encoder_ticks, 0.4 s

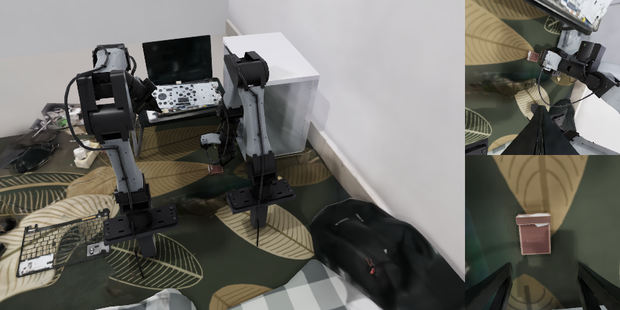R joints 1 119 50 -18 -12 -81, 306 -143 63, 5 21 -98, 99 -13 3, 69. L joints -5 84 75 -69 32 -24, 281 72 351, 13 -55 -83, 23 -79 56, 0. Camera -610 113 942, 70 -23 -67, -30 -95 1
2059,3400,2619,1844,1911,1126,69,1993,3002,2907,1260,2417,1777,0

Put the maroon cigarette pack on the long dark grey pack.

2063,3465,2609,1894,1890,1115,70,1993,3002,2907,1260,2417,1777,0
